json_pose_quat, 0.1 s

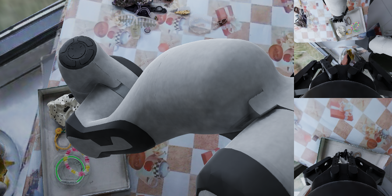R 359 80 60, 0 -2 -100, -84 -54 1, 26. L 335 300 328, 3 1 -100, -100 4 -2, 85. Camera 86 -73 952, 34 5 -94, 14 -99 0
{"right": {"position": [0.359, 0.080, 0.060], "rotation": [0.009, 0.878, -0.478, 0.006], "gripper": 0.026}, "left": {"position": [0.335, 0.300, 0.328], "rotation": [0.014, -0.694, 0.720, -0.004], "gripper": 0.085}}

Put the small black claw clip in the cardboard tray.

{"right": {"position": [0.369, 0.093, 0.032], "rotation": [0.004, 0.874, -0.486, -0.002], "gripper": 0.000}}
